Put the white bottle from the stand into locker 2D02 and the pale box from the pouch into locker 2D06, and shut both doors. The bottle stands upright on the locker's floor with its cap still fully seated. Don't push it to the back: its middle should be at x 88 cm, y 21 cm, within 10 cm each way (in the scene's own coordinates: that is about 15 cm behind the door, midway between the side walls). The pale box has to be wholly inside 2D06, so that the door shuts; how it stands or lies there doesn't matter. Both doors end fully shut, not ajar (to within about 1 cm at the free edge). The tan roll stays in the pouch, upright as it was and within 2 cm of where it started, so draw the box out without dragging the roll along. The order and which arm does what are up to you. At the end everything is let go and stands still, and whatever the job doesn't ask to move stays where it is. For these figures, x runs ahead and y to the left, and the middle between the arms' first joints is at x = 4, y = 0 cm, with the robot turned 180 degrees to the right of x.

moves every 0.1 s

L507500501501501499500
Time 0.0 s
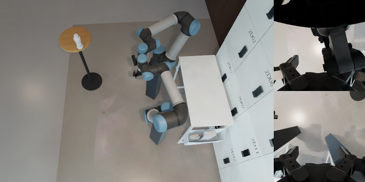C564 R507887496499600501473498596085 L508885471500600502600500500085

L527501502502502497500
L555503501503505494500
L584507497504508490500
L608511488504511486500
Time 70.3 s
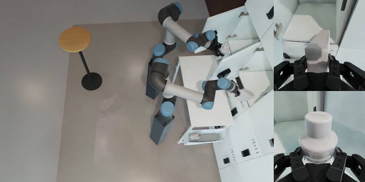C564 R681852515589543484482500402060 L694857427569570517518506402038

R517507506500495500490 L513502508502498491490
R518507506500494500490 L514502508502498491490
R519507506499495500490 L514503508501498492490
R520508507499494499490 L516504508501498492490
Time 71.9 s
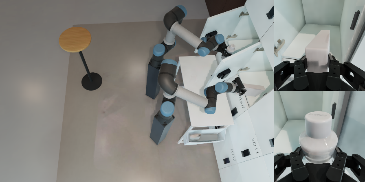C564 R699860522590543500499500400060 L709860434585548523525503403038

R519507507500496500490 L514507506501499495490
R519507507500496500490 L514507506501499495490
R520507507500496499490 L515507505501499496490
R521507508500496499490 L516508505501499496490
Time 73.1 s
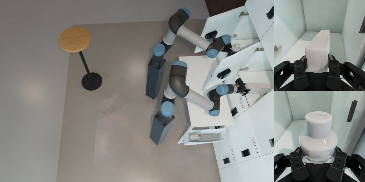C564 R713864529590542507508500400060 L720865438589537526526503404038

R521506509 L516507504501500496490
R522506510 L517507504501500496490
R523506510500498500490 L518508504501500496490
R523506510 L518508504501500496490
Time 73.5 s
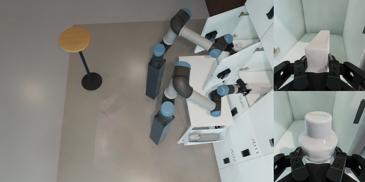C564 R718866532590542509509500400060 L723867439591533526526503404038

R523506510 L518508505501500496490
R523506510500498500490 L518508505501500495490
R519505508 L515506504501500496490
R519505508 L515507504501500496490
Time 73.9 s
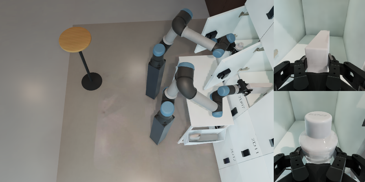C564 R723867534590543510511500401060 L727869440592530526527503404038

R519505509 L515507503501500497490
R521505510 L516507504501500497490
R522505510 L517508504501500496490
R523505511 L518508504501500496490
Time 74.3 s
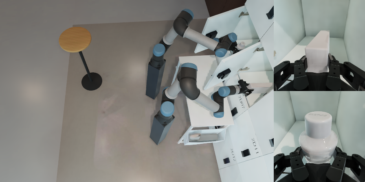C564 R727868537590543510511500401060 L731871441593527526527503404038

R523505511 L518508504501500496490
R523505511 L518508504501500496490
R523506511 L518509504501500496490
R519505509 L515507504501500497490
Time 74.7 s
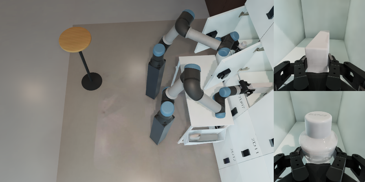C564 R732869539590543510511500401060 L735873442593524526527503404038

R519505509 L515507504501500497490
R519505509 L515508504501500497490
R521505510 L516508504501500497490
R522505511 L517509504501500496490
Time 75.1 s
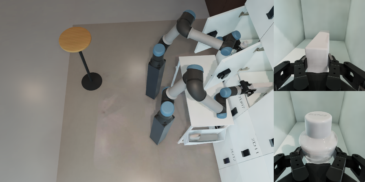C564 R737870542590543510511500401060 L738875443594521527527503404038

R523505511 L518509504501500496490
R523505511 L518509504501500496490
R523505511 L518509504501501496490
R523505511 L518510504501501496490
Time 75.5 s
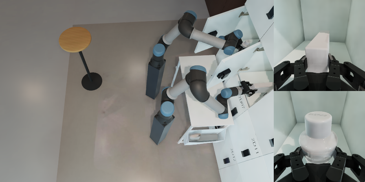C564 R742871545590543510511500401060 L742877444595518527527503404038

R519504509 L514508503501501497490
R519506509 L513509503
R519508509 L513511503
R520510510 L513513503500500498490
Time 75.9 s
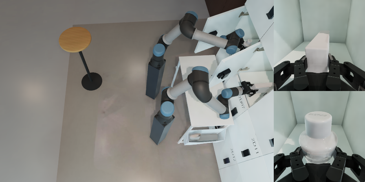C564 R746872547590542510511500401060 L745879445595516526526503403038

R521511510 L513514503
R517509508 L510511503
R515511506 L509511502
R513514505 L508511502
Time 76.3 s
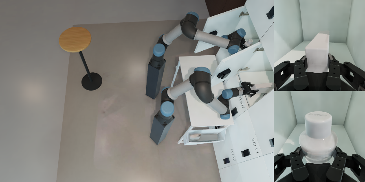C564 R750874549590543510511500401060 L747882445595515526526502403038

R512516504 L507511502
R511517503 L507511502
R510516502 L506511502
R507512501 L505508501
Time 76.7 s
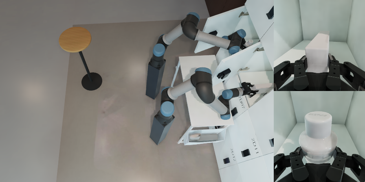C564 R752877550590542510511500401060 L749884446595515526526502403038

R505509500 L504506501
R503507500500500500526 L503503500500500500535
R502505500500500500526 L502502500501500500535
R502505500500500500526 L502502500501500500535
